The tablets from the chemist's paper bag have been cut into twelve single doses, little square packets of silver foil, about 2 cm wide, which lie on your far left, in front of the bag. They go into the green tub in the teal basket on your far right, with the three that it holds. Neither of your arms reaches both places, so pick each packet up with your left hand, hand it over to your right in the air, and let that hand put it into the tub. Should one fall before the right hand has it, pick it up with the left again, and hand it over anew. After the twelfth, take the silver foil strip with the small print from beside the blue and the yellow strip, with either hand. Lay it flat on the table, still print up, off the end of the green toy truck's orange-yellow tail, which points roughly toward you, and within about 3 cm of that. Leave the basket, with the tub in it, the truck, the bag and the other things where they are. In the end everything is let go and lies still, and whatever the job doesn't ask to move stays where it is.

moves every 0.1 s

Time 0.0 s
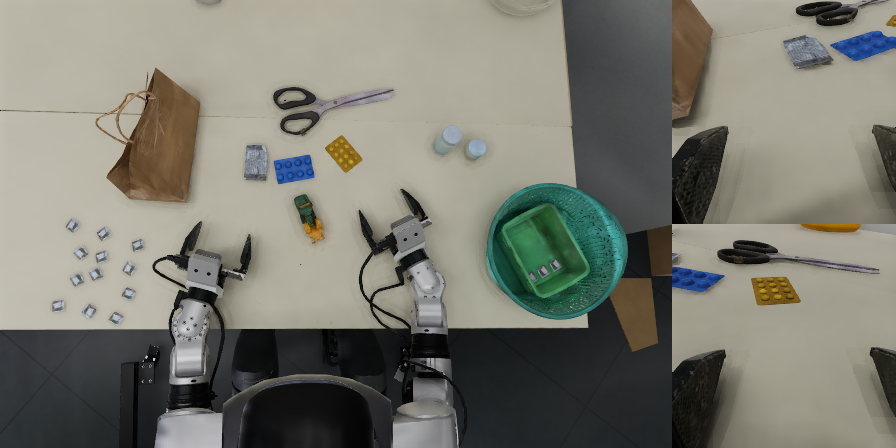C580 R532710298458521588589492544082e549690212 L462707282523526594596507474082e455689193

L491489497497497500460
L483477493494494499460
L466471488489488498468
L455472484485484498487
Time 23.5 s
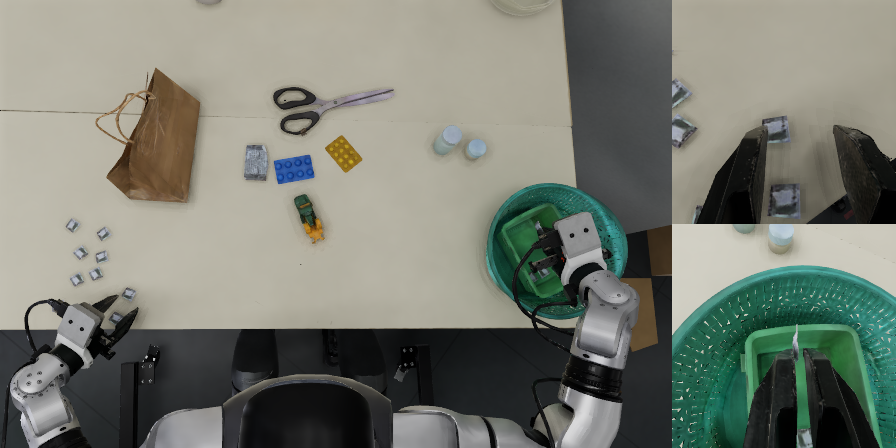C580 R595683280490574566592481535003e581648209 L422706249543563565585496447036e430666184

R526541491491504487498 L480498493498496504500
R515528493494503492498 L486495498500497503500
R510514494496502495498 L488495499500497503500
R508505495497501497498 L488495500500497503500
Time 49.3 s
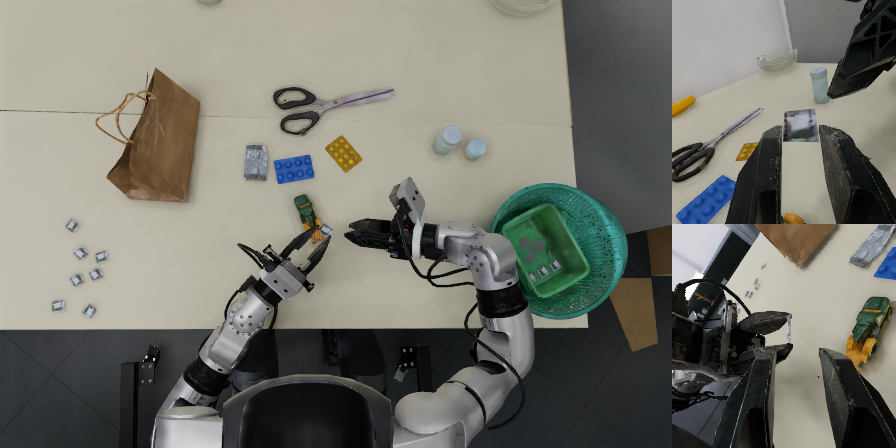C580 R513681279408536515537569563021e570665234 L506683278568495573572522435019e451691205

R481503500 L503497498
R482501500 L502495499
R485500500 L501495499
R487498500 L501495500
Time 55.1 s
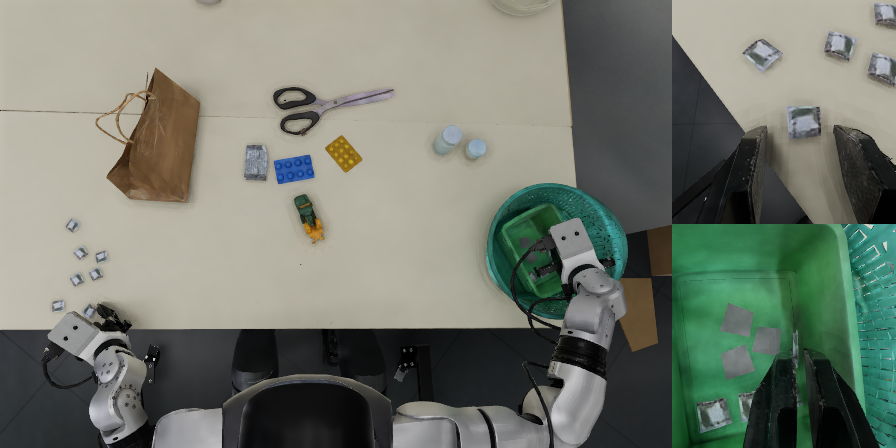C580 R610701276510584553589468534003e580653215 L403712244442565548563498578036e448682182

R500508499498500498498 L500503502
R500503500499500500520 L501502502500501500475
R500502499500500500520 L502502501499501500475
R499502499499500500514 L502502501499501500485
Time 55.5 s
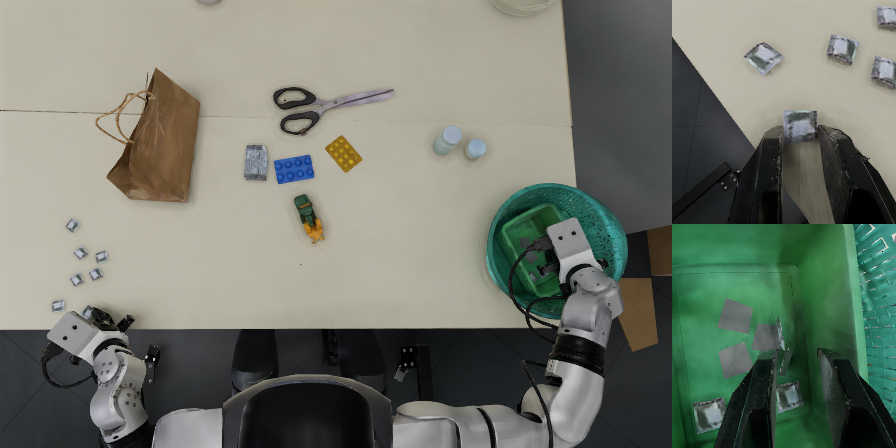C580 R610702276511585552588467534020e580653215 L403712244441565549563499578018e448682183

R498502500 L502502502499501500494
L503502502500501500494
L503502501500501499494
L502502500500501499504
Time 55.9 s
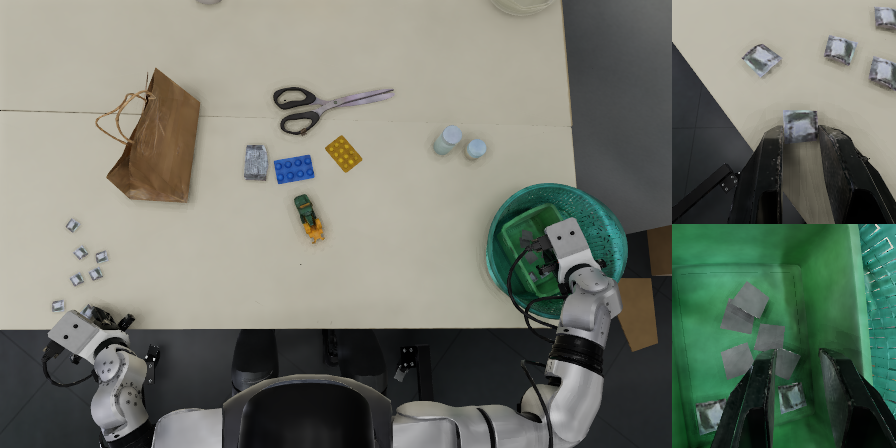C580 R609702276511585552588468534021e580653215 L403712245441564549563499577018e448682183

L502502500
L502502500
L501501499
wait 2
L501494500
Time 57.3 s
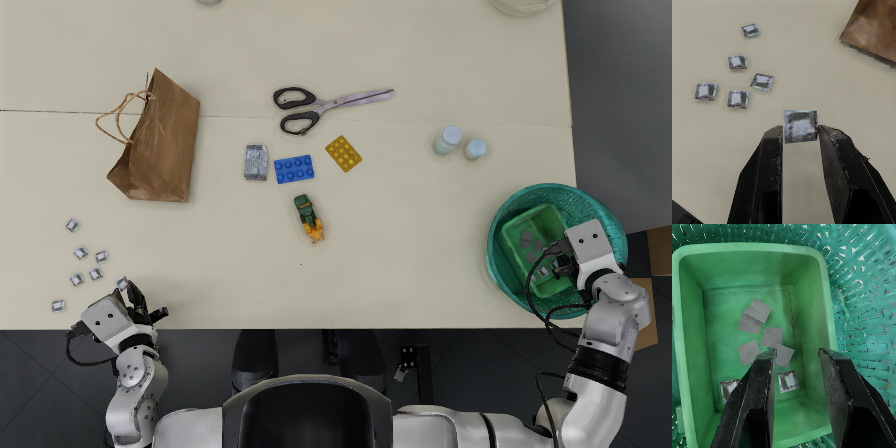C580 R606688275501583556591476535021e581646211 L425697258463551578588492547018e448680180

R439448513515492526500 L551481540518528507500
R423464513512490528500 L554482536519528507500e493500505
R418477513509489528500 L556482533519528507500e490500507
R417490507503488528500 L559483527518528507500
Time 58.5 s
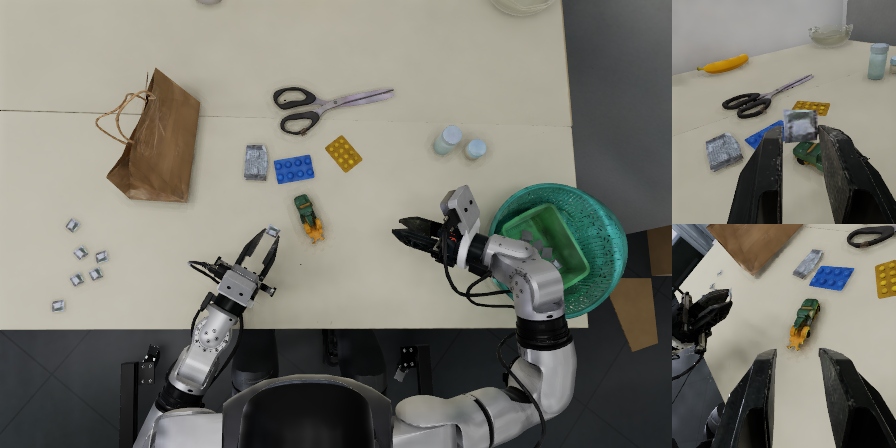C580 R532676280418545534556552565021e578657223 L485686278549502587587511451018e444686195

R449510491483484517500 L561487499515524504500
R457509494488489511500 L552488499510516502500
R462509497492493507500 L546489499507510501500
R470507499496496504500 L528492499504504500500
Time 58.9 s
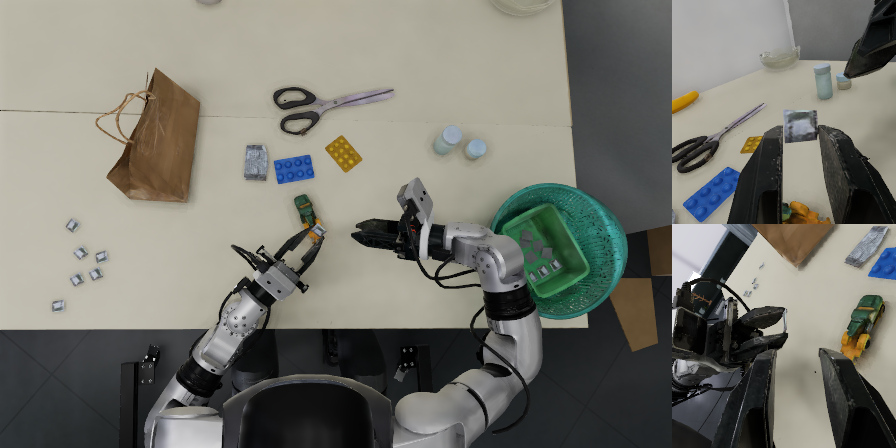C580 R516680278408536516538568563021e572663232 L503683278567495574573521435018e448690205

R475505501498498503500 L514493499503502500500
R481503501 L504493499
R482501501 L503492500503501499500
R486499501 L503490500504501499500
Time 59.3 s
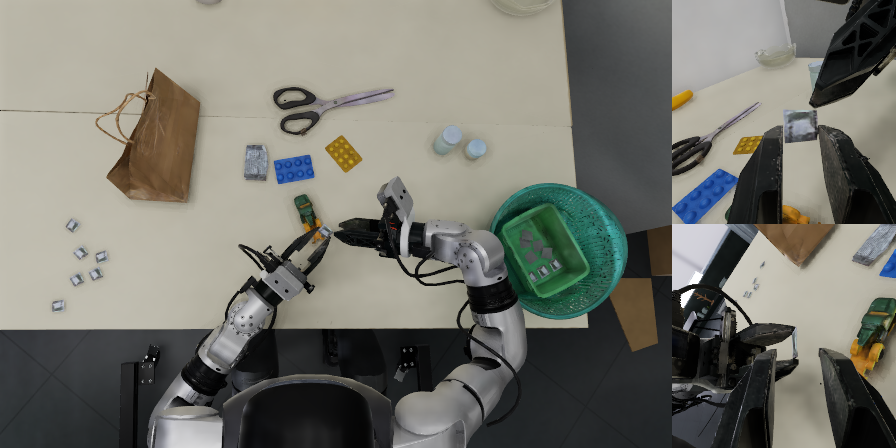C580 R509683279408536514537569562021e568667235 L506684278568497573572521434018e449690206

R487498500 L503490500504501499500
R490497500 L502492499503500499500
R491497499 L501494499
R494495499501499502479 L500497500
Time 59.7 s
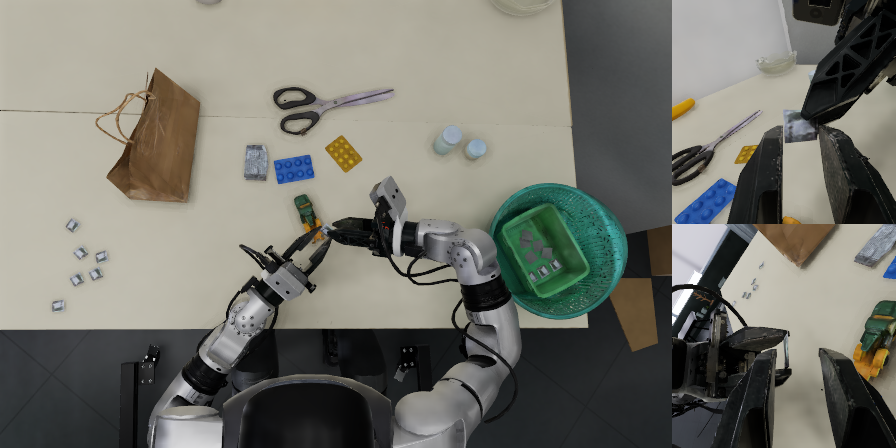C580 R506684279408536514537569562016e567668236 L506682278568494573572523435018e449690206

R496495498501499502479
R498495499501499502491
R499497501
R499497501
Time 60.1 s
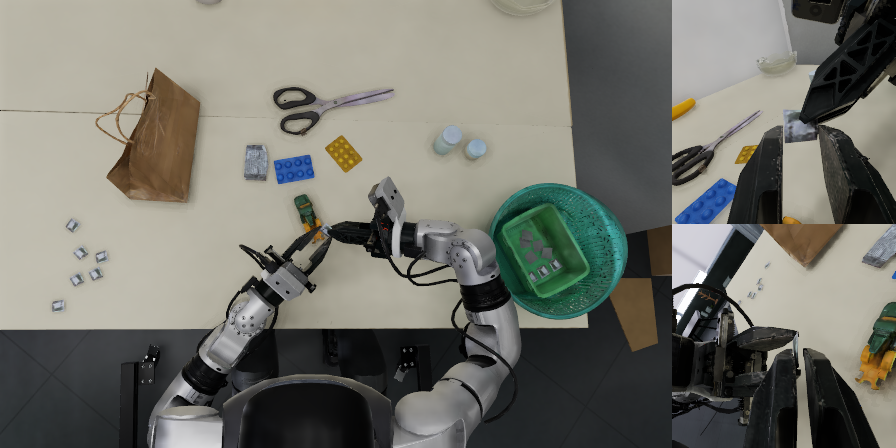C580 R506683279407535513535570563003e567668236 L506682278568494573572523435018e449690206

R499498501
R499498501
R499498501
R499498501
R499498501
R499498501
R499498501
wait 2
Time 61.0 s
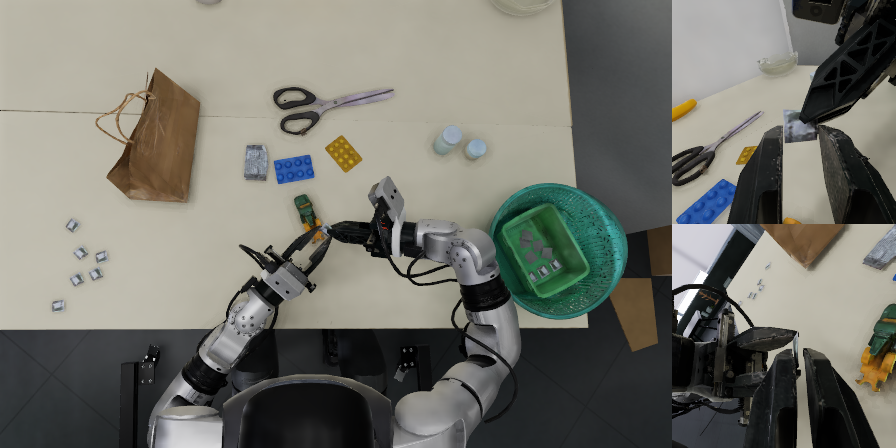C580 R506683279407534513535570563003e567668236 L506682278568494573573523435018e449690207

hold
hold
L500500499500501500514
L500500499500500500511
R508498499500500499498 L487502493499499499507
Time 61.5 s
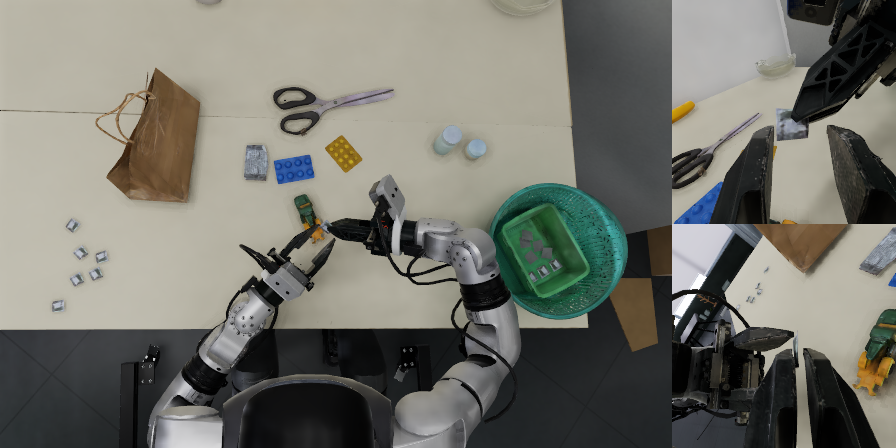C580 R506682280407534515535569563003e567667236 L506682277568494573572523435028e449690205

R515498497500501498498 L474505488498496499500
R525497497503504495498 L459504490495489497500
R530496497505507493498 L452502496493483496500
R539492498509510488498 L445502502490477495500
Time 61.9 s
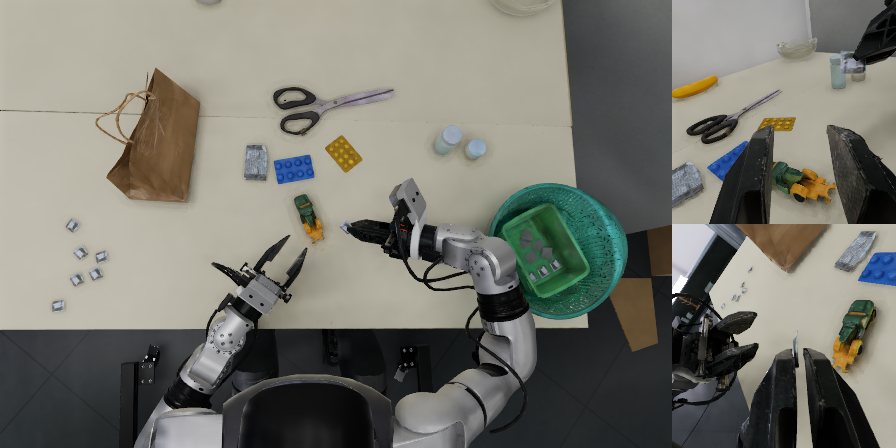C580 R514682280410539521543565563003e571665232 L495684274560497580579517441028e445687197

R544489499512513485498 L441505506488475495500
R552487500514515481498 L440506508487473494508
R555486500515516481498 L439508508487473495508
R563485501515517479498 L439508508487473495505
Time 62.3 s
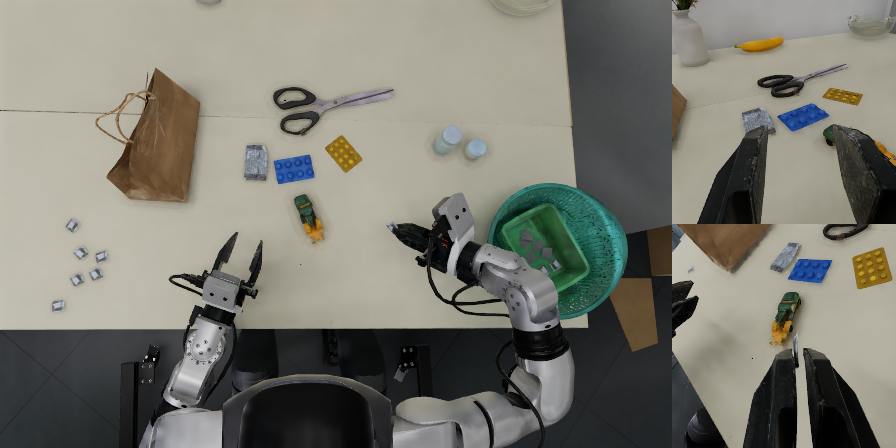C580 R535679279428554545569542559003e578657219 L473687276530509595595504470036e445684189

R567484502515516478498 L439509507486473495500
R574485502513516475498 L439511506486473494500
R578486501512515474498 L439513505485473494500
R582490499508514474498 L438514504485473495500
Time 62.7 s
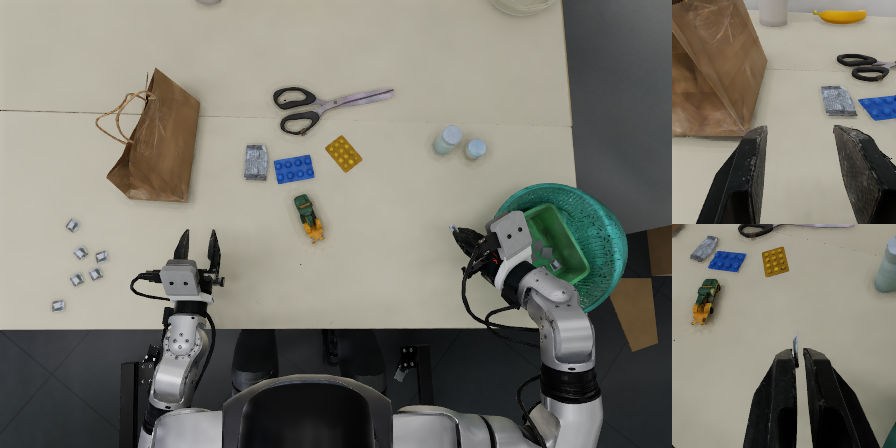C580 R556677279451562561585518550003e581652209 L455690279504521598600495497036e446685189

R585493498505513474498 L439515502484473495500
R586500496501512474498 L438517500484472495500
R585507494498511475498 L438519499484472494500
R572523493494509477498 L438520498483472494500
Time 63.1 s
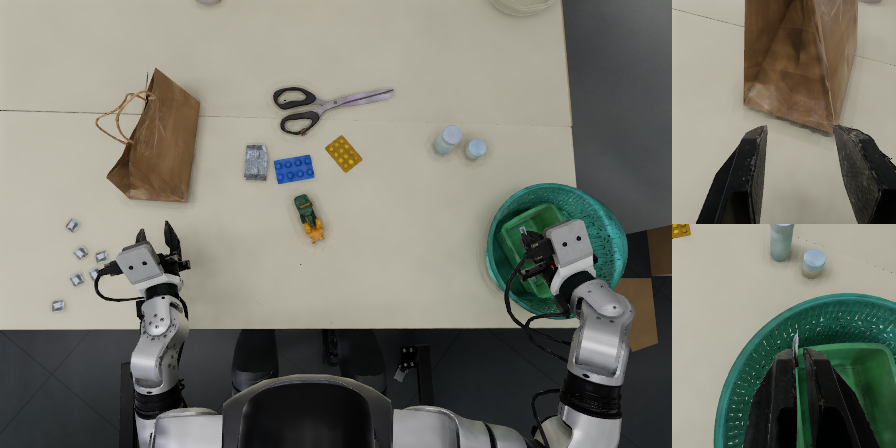C580 R588677278482570569592488537003e581648205 L432694281472539588594491534036e446688199

R559537491491507480498 L438521497483473494500
R537545490490505485498 L439523495483473494500
R525543490490504488498 L439523493483473494500
R513529492493502493498 L444520493485475495500
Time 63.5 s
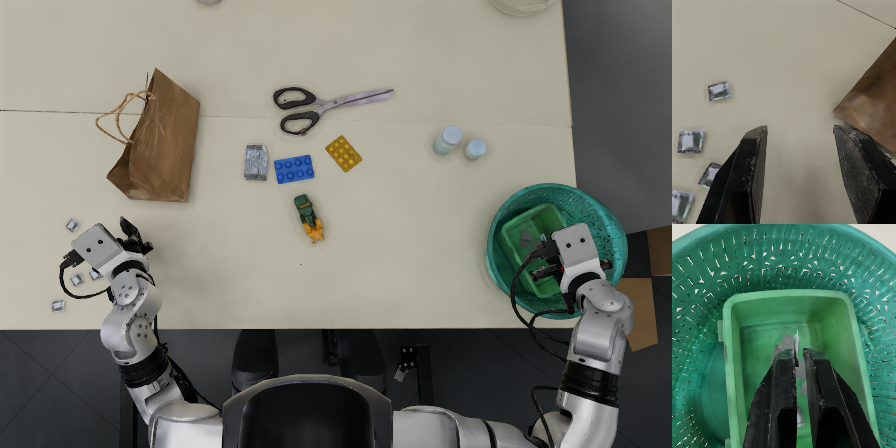C580 R599689277496577564591476534003e581649207 L413700282451555568578493562036e445688212

R509516493495502496498 L449518494486477495500
R506507493496501498498 L456516494488481497500
R505504495497501498498 L461514494490484498500
R505503495497501498498 L475508494494491499500
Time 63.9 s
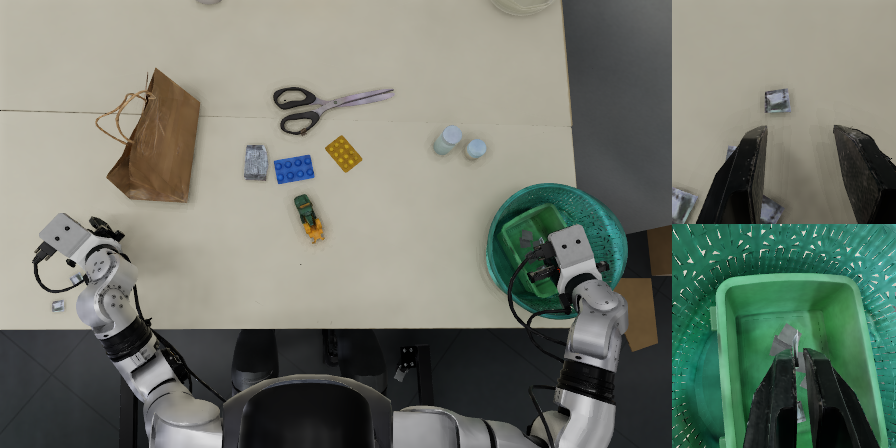C580 R600691276497578563591476534003e581649207 L400705281442565549564498577036e442685221

R505502495497501498498 L486503496497495500500
R504502496 L494499498
R502501497 L495497499
L496496500
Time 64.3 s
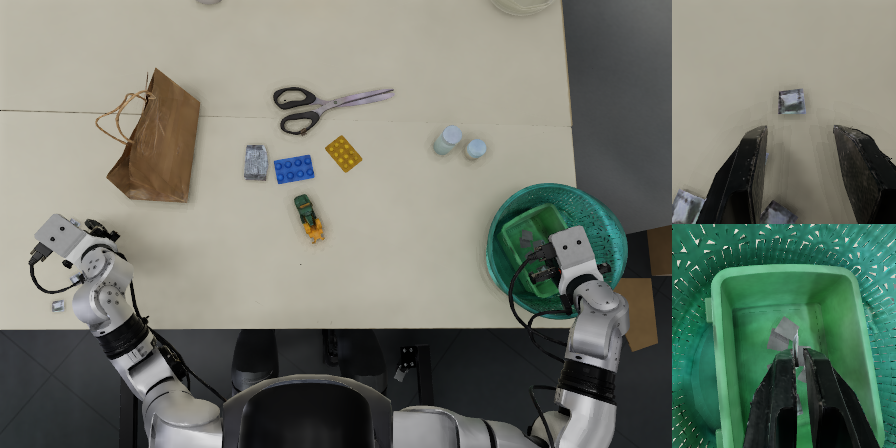C580 R601692275499579561591476533003e581649207 L398706280441566547562499579036e441685222

L496496500
L497497500
L498498500
L498498500
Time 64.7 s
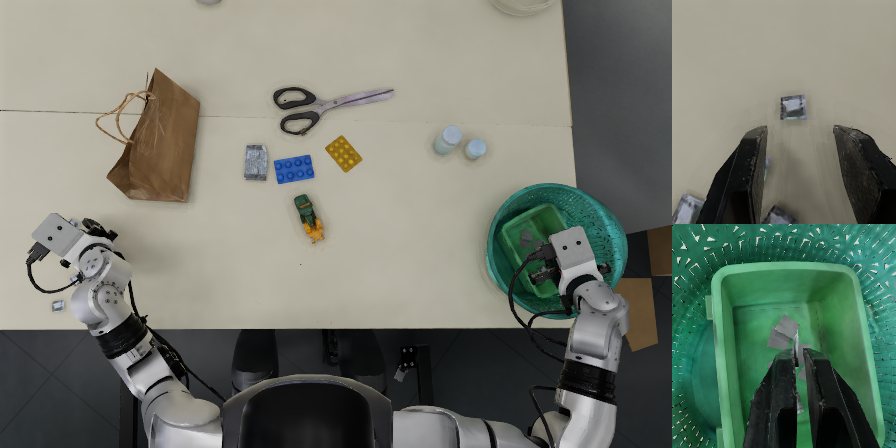C580 R601692275499579561591475534003e581649207 L397705280441566547561499579036e441684222

hold
hold
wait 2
R502507501498501498498 L497506503
R503514502496501495498 L493512505
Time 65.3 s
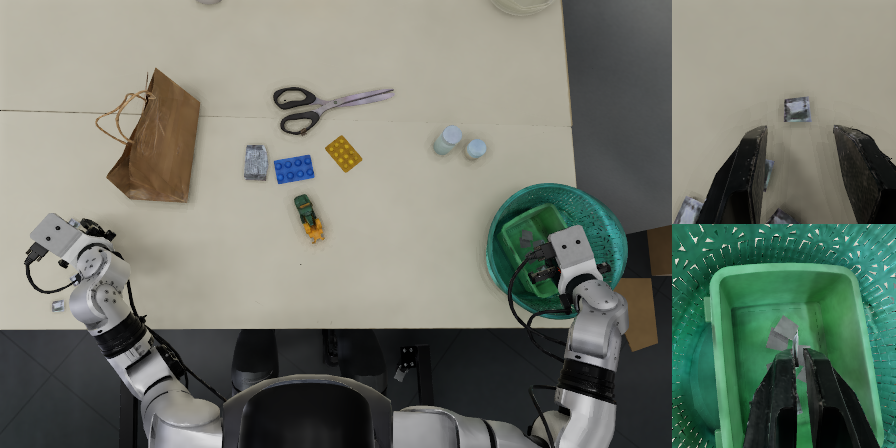C580 R601693276500580561591474533003e581649207 L396706280440566546561500579036e441684222

R504523501494502493498 L491516508
R504526499492502492498 L491517509
R503525498492502493498 L493513506
R502525496492502494498 L496510504
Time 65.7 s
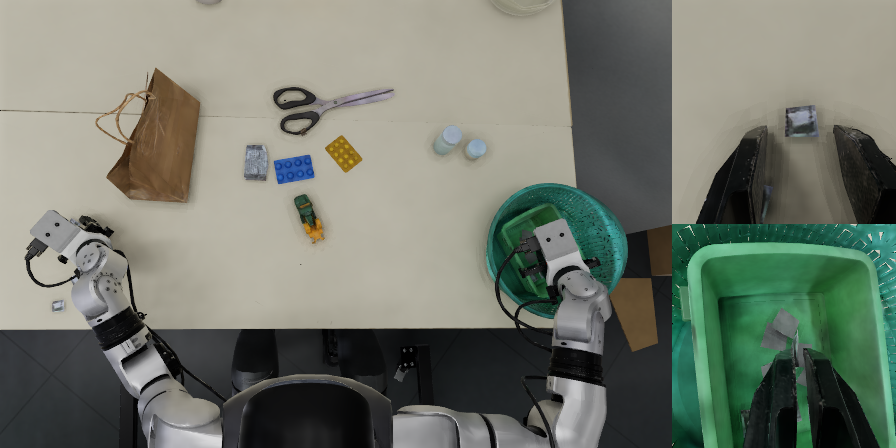C580 R602698277508583556589469534003e581651210 L393711282440566546561500580036e440683223

R502518496495502496498 L499506502
R501510497497501498498 L500504502
R500504498499501500520 L500503501500501500475
R499502499499500500520 L501502500500501500475
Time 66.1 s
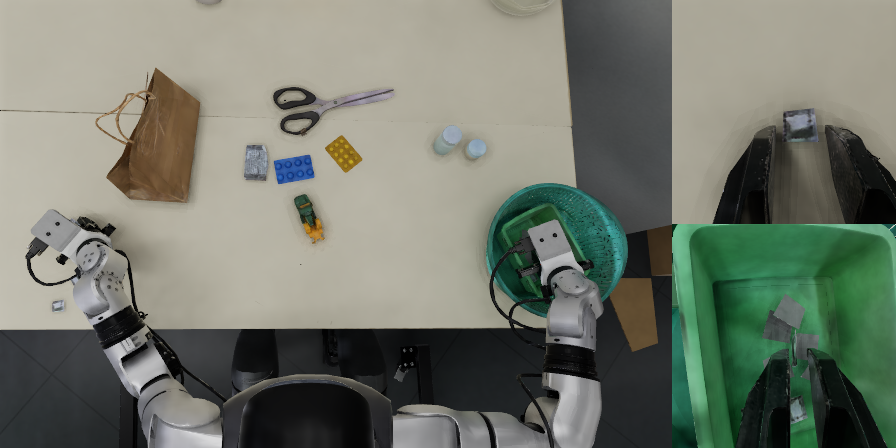C580 R602702275512585552588467534013e581652211 L393712283440565547561499579023e440683223

R499502500500500500514 L501502500500501500486
L502502500499501500493
L502502500499501500493
L502502499499501500493
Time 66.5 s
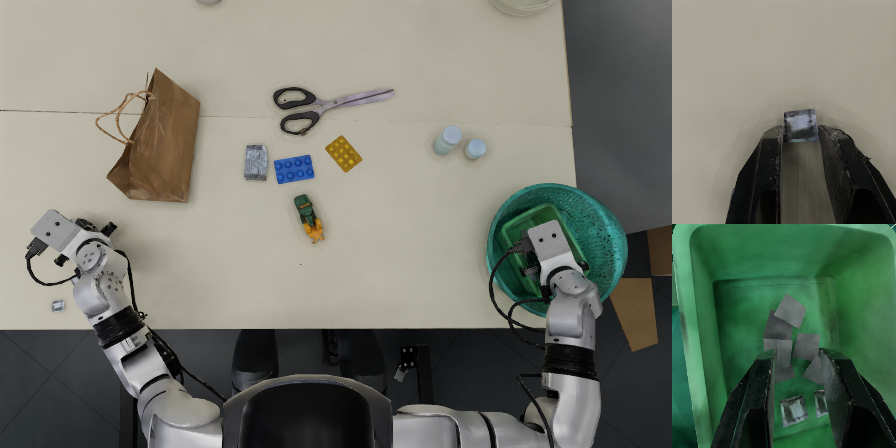C580 R602703275512585552588467534021e581652211 L393712283440565547561499579019e440683223

L501502499
L501502499
L501502500
L501502500
L501502500
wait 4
L500494499
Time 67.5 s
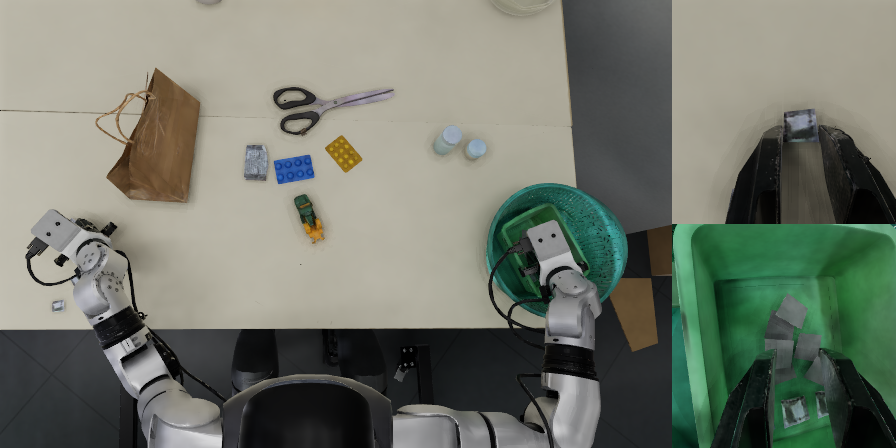C580 R602703275512585552588467534021e581652211 L393712283440565547561499579019e440683223

L500487499
L512475499502503500490
L521462500506506502490
L534458501511514504504
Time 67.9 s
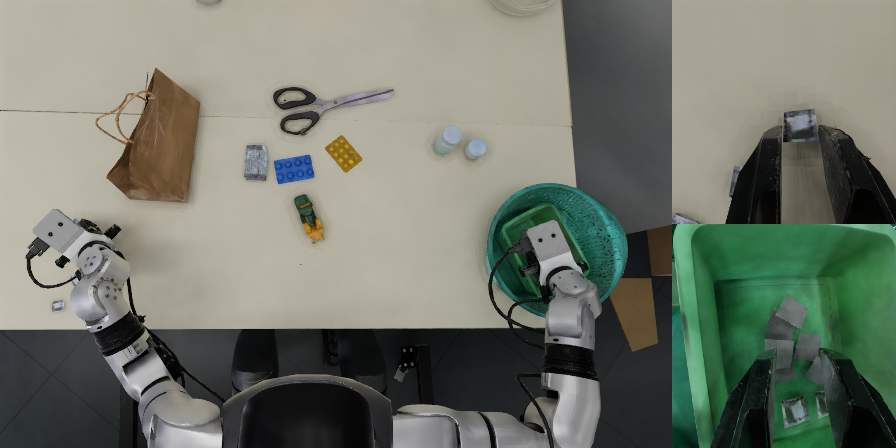C580 R602703275512585552588467534021e581652211 L398706282443565551566499575019e440684220

L542463500514520505500
R498484500501499502500 L550468500516524505490
R497470500503499504500 L555470502518526505490
R489451502507497511500 L560475502518527505490
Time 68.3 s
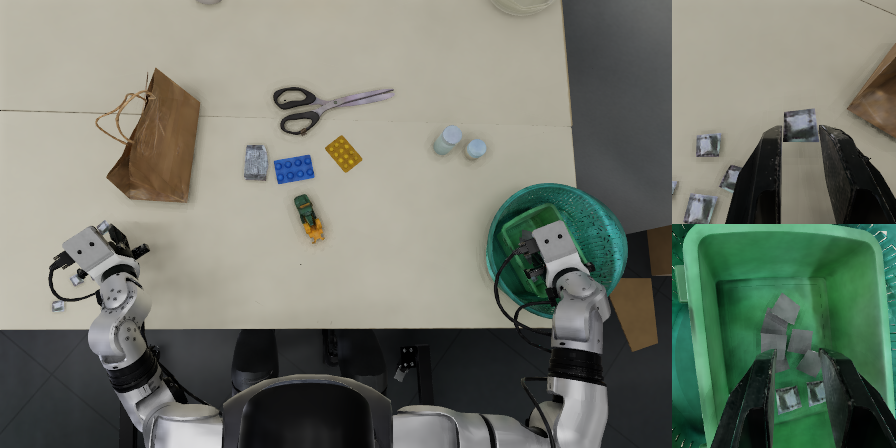C580 R603699275511585552588468535021e581650210 L412699280455555570582495557019e442687210

R482441505512496517500 L561476502519526505490
R462440510515493523500 L561478502519526506490
R445444512515492526500 L561478502519526506490
R429463511511490528500 L561478502519526506490
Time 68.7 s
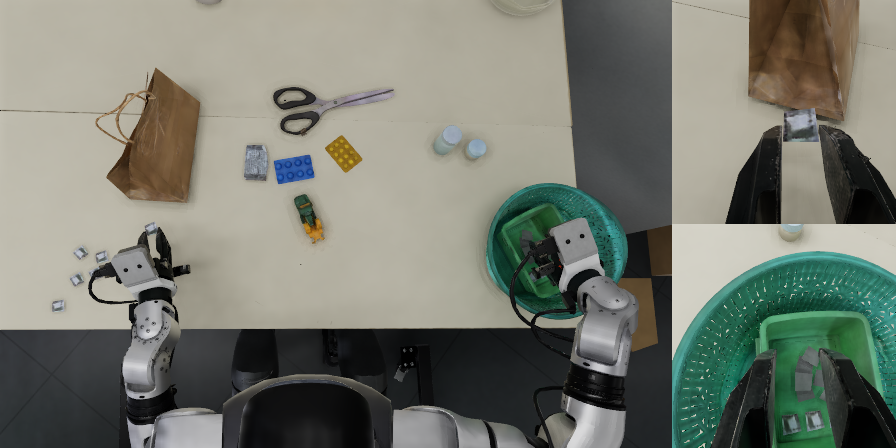C580 R589680277485575564592487538021e581646207 L436694279482538591597493522019e445686195

R423481507506489529500 L561479501518526505490
R421494505501487529500 L561480501518526505490
R422499502497486528500 L561482500518527506490
R425504498492485527500 L561483500517527506490
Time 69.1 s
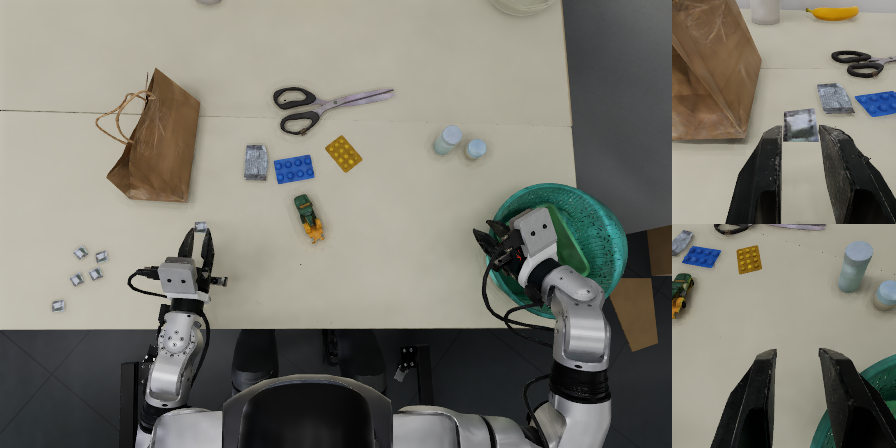C580 R562675281453562562585514551021e581650210 L457690279512520597599497489019e445685190

R428506496489484527500 L561486498516526506490
R432508493486483525500 L561487498516526505490
R436510491485483525500 L561487498516526505490
R440511490483483523500 L561488497516526505490
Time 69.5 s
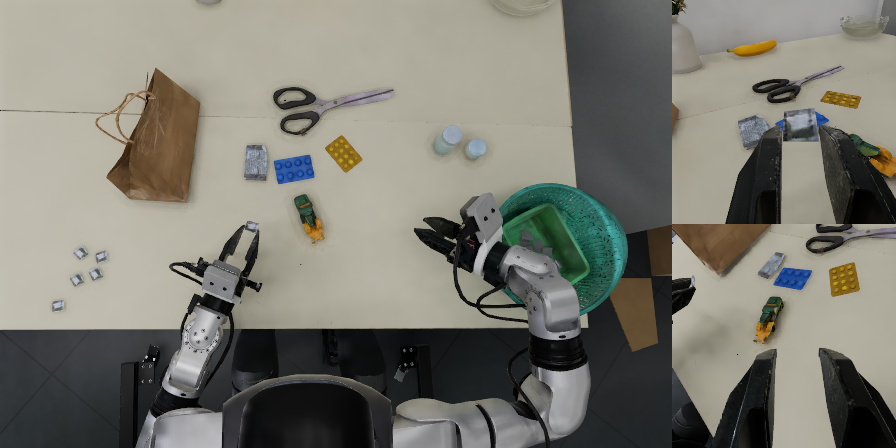C580 R541675281428552546568538563021e580654218 L476687279538507592592506462019e445686193

R442510490482482522500 L561488496516527505490
R449509491483483518500 L558490495514524504490
R454511491483484516500 L555491495512521504490
R460510494487489511500 L547492496507513502490
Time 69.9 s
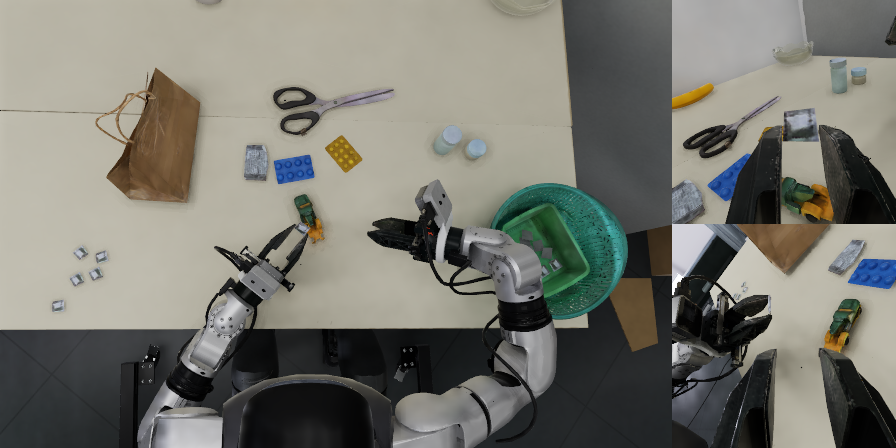C580 R522678279410538522543562565021e574660229 L496684279563496577576520438019e446688203

R464511497491493507500 L540492496504507500490
R472510498495497503500 L524495497
R476506499498498502500 L511495498
R481503500 L503496500
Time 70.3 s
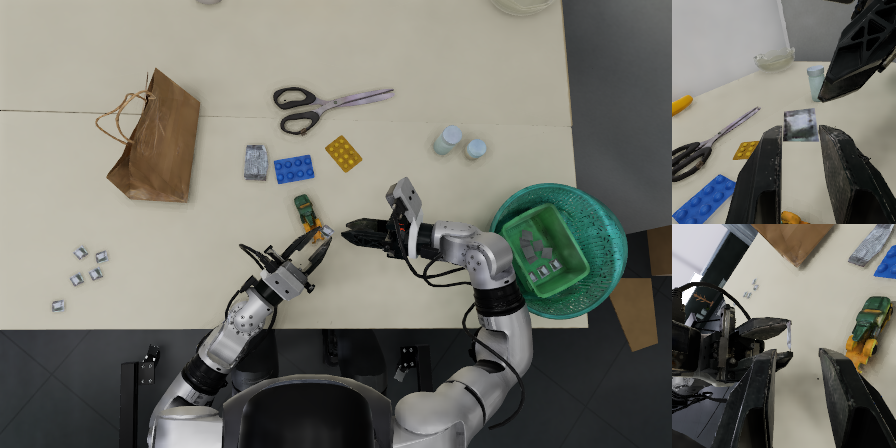C580 R512682279408536515537569562021e570665234 L506683278568496573572522434019e449690206

R481501500 L501494500
R485500499 L501493500
R487499498500498502500 L501493500
R490497498500498502500 L500494500
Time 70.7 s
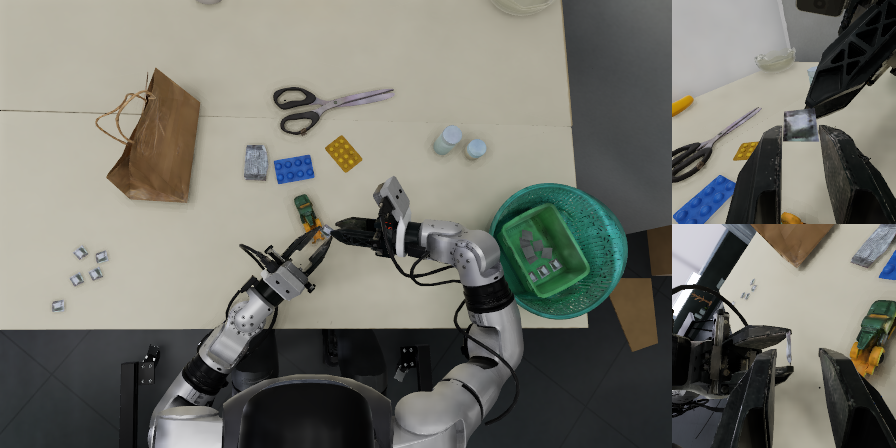C580 R508684279408536515538569562021e567667235 L506683278568495573572522434019e450690206

R491497498500498503500 L500495500
R493496498500498503479 L500497500
R496495498500498502479
R497497498500499501491
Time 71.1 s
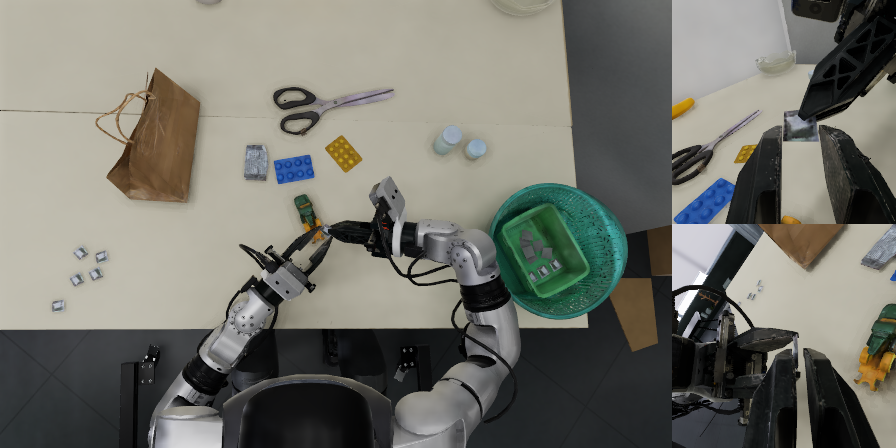C580 R506683279407534514535570563003e567668236 L506682278568494573572523435019e450690206

R499498499
R499498499
R499498499
R499498499
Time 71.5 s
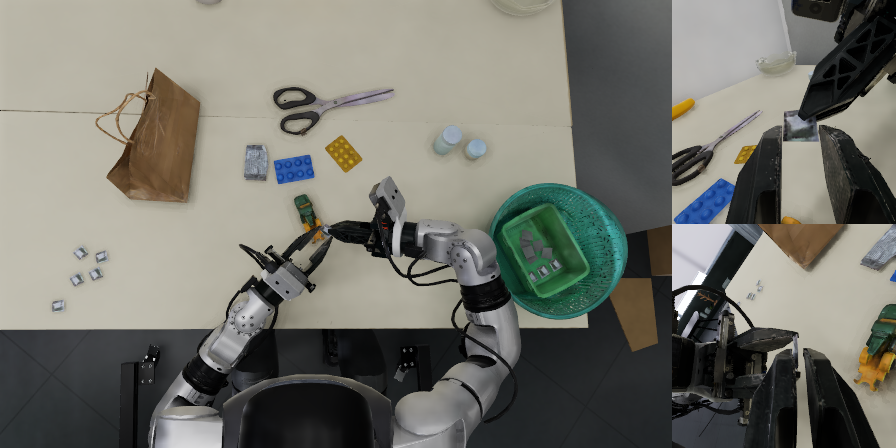C580 R506683279407535514535569563003e567668236 L506682278568494573572523435019e450690206

R499498499
R499498500
R499499499
hold
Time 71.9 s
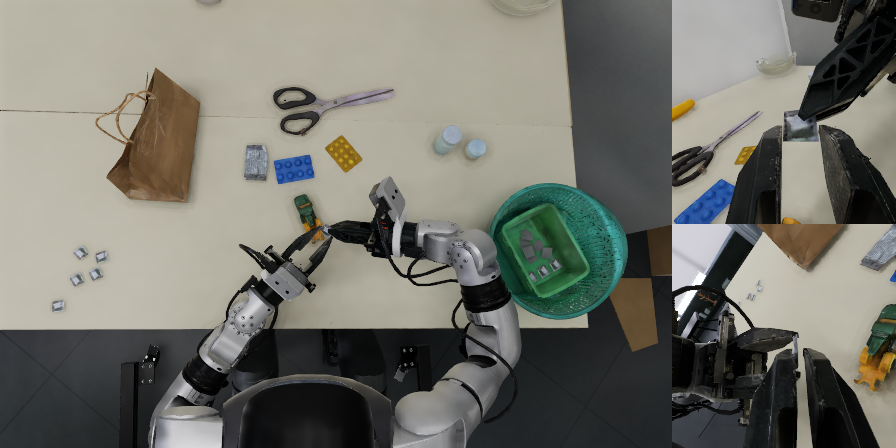C580 R506683279407535514535569563003e567668236 L506682278568494573572523435019e450690206

L500500500500500500514
L500500499500500500510
R507498500 L486502492499499500507
R515496500501501499498 L471506486498498501500
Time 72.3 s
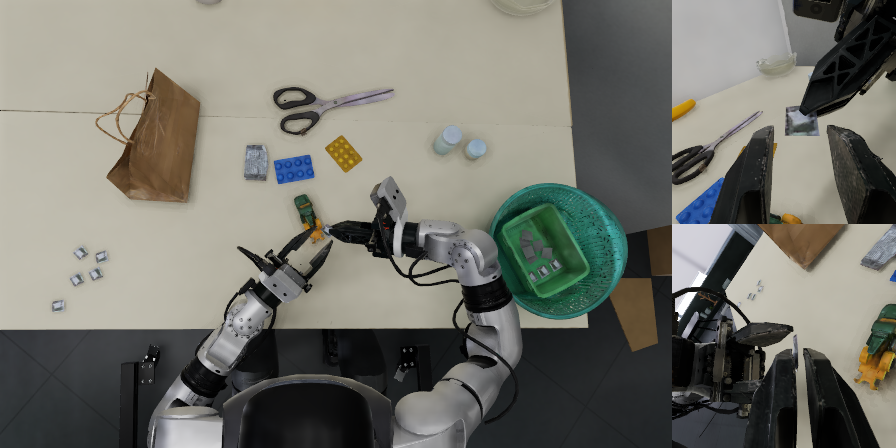C580 R506683279407534514535569563003e567667236 L506682277568493573572522435028e449690205

R526496502504505495498 L450507486494494501500
R532495502507508492498 L437506492491490500500
R541491502511511488498 L425506498487485500508
R548487504514514485498 L419506502486483500508
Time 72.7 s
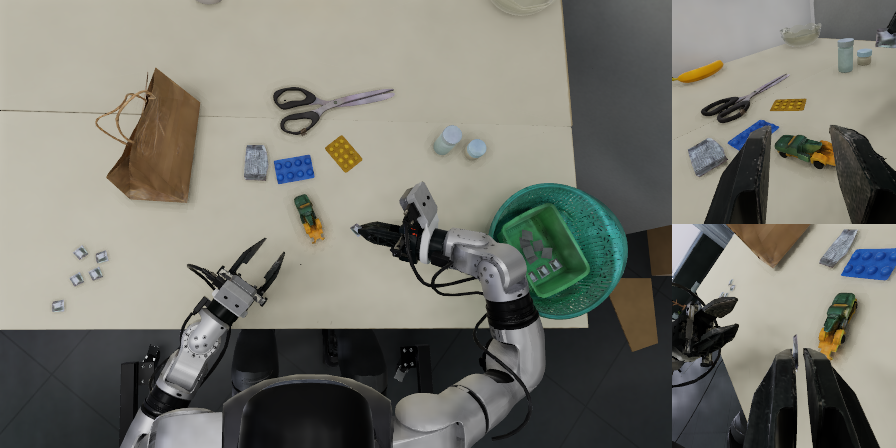C580 R518682279413543524548562562003e573664230 L486686272560503580578516440031e440683194

R557484505516516482498 L416508504485482500505
R560482506517517481498 L414509505484482500500
R567482506517517478498 L412511501483481501500
R573482508516517477498 L411513496483481501500
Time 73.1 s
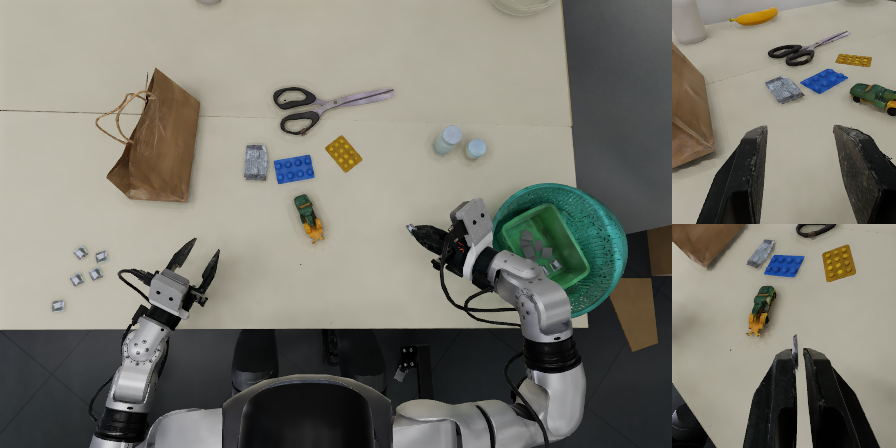C580 R543680279435558550575535556003e580655216 L455690273541522588590505457036e433672187

R578482507514516475498 L412514487483481501500
R582483507513515475498 L413514481484480501500
R585487504510514475498 L416514471483480502500
R587490503507513475498 L418514465483481502500
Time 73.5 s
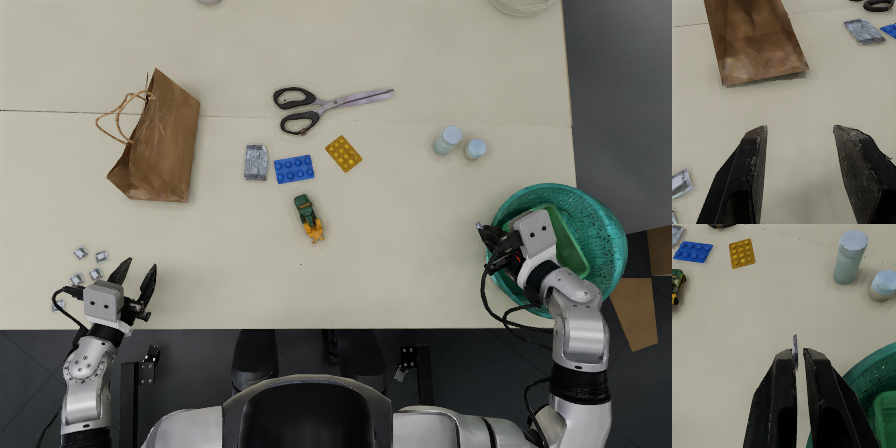C580 R570677280462566565589507545003e581649208 L428697265522540589597498476036e431665182

R587498500502511475498 L421514458483481503500e500483489
R588504498498510475498 L422514455484481503500e499487493
R575522494494508478498 L428513455485481503500
R562538491491508481498 L432513456485483503500
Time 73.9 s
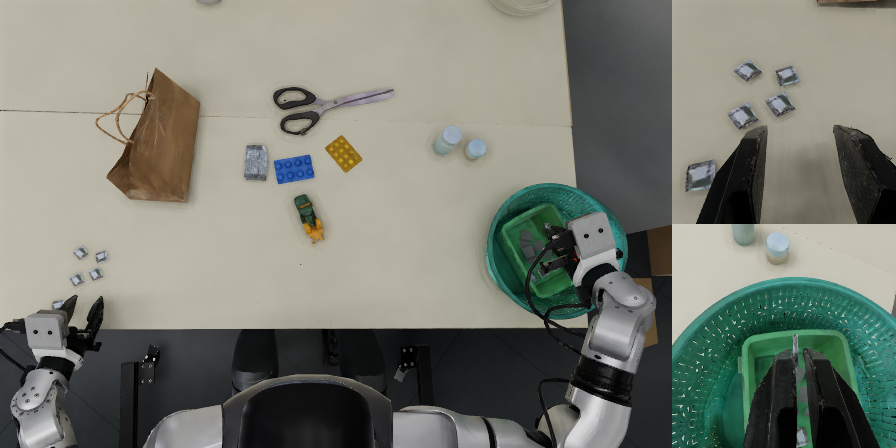C580 R595678280486572568592485535003e581645209 L407702252507555583600496494036e431661179

R540545490491505486498 L444508464488486502500
R527545490491504489498 L452506468490489502500
R515531490493502493498 L469502480494493502500
R509515493495501496498 L481498489497496503500
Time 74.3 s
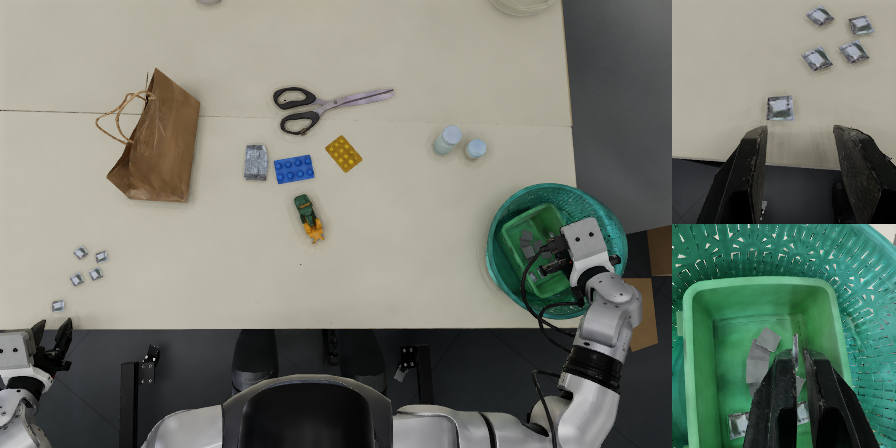C580 R604691279497578563591477534003e581649212 L393706242498564577600496506036e429659181

R506504495497501497498 L489496495499498503500
R505502497 L490495497499498502500
R504501497 L491495496499498502500
R504501497 L491496496499498502500
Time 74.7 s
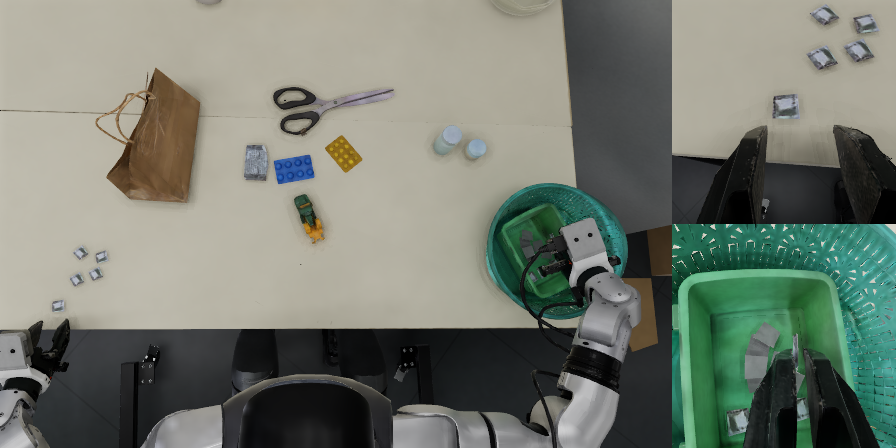C580 R605692278498579561591476534003e581649212 L392706242497565576600497507036e429659181

R504500498 L493497497
R503499499 L495498498
L498498500
hold
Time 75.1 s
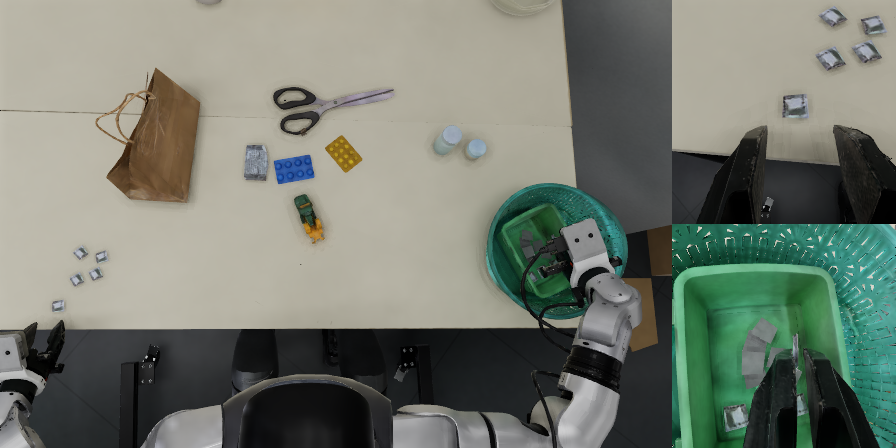C580 R606692278499579561591475534003e581649212 L391705241495565576600498508036e428659181

hold
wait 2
R501507501498500498498 L500506505
R502513502496501495498 L499512510500502500500
R503521502494502493498 L499518512
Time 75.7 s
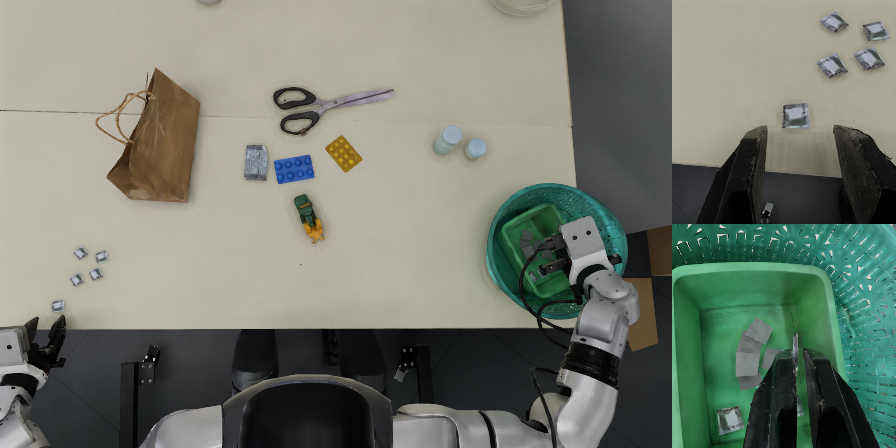C580 R606694279502580559590472533003e581650213 L390707244496564577600498507036e428660183

R503526499492503492498 L499520510
R502525499492502493498 L500517506
R501522498493502494498 L501513503
R500515498495501496498 L501509501
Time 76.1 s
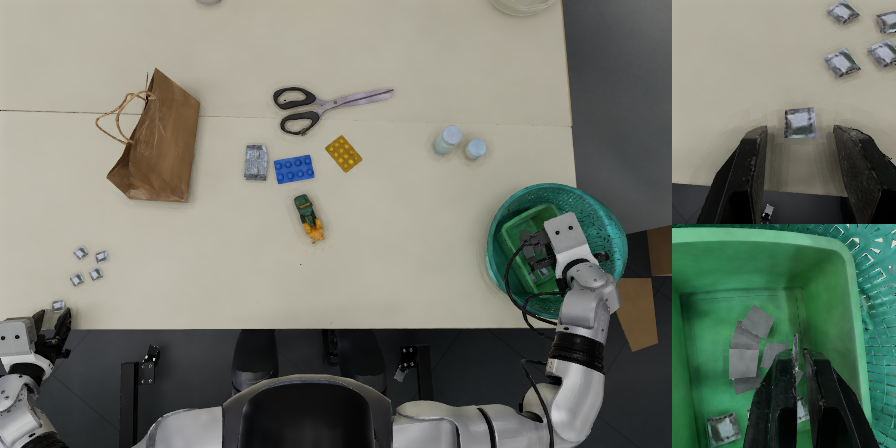C580 R607701278510584553589468534003e580652215 L390711247496564576600498506036e427663187

R500508498497501498498 L501506501
R498503500499500500520 L501505500500501500475
R498502501500499500520 L502503500500501500475
R498502501500499500514 L502503500500501499486
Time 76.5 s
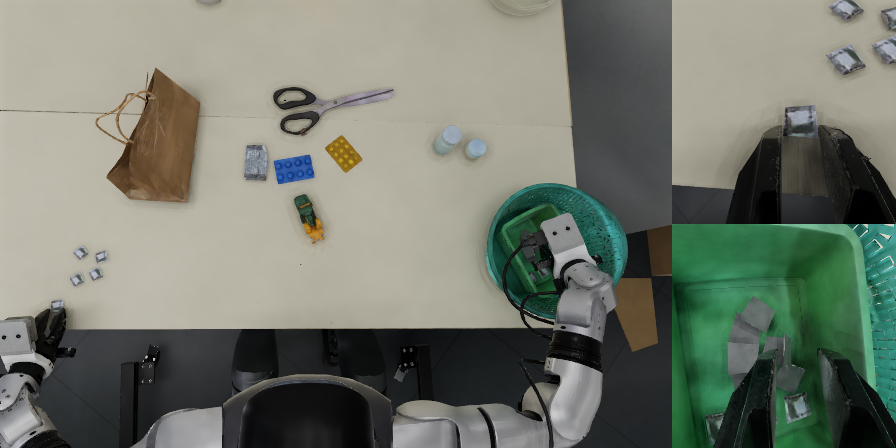C580 R607702278512585551588467534020e580653216 L390712247496565576600499506019e427664187

R498502501 L503503500500501499493
L502503500500500499493
L502502500500500499493
L502502500
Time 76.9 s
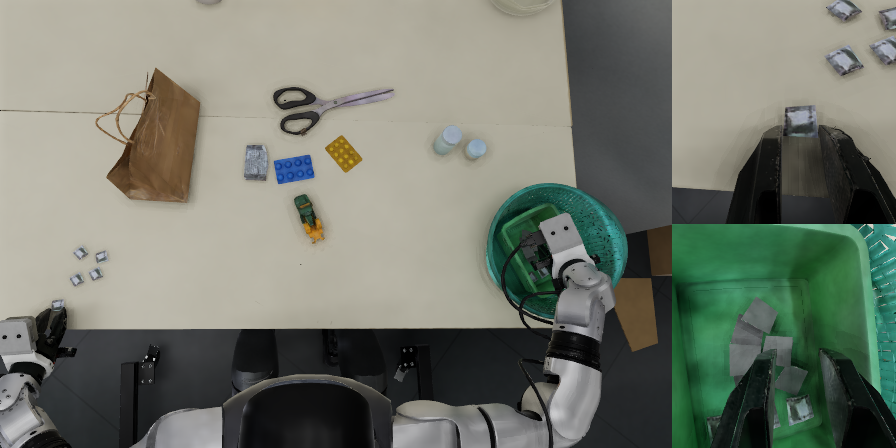C580 R607702278511585551588468534021e580653216 L390712247496564577600499505019e427664187

L502502500
L501502499
L501502499
L501502499
L501502499
L501502499
L501502499
L501502499
L501495499
L501488499
R498484500502500502500 L512474504501502500490
